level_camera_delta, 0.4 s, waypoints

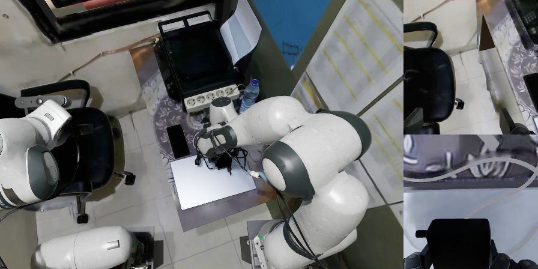R 95 1105 317, 8 94 -34, 97 0 23, 65. L -392 735 320, -3 88 48, 100 0 6, 89. Camera 1135, 0 93 38, 100 0 0

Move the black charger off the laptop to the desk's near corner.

R515456495500500499460
